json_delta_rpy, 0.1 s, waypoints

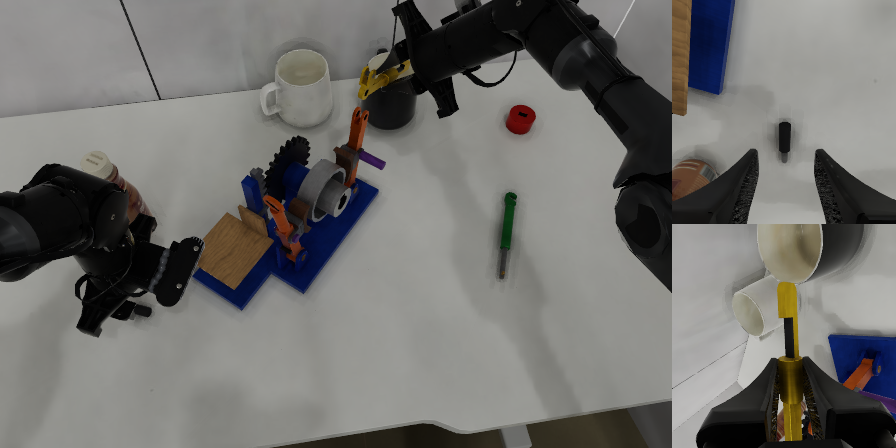R 544 -99 172, 40 55 -73, -65 -39 -65, 16. L 300 240 76, 4 11 -99, -94 35 0, 42. Camera 24 15 687, 50 -4 -86, -8 -100 0

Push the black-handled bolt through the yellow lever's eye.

{"right": {"position": {"x": 0.2, "y": -0.3, "z": 0.9}, "rotation": {"roll": 0.0, "pitch": -0.4, "yaw": 0.2}, "grip": 0.00}, "left": {"position": {"x": 4.2, "y": 2.6, "z": -1.3}, "rotation": {"roll": 0.2, "pitch": 0.0, "yaw": -0.4}}}
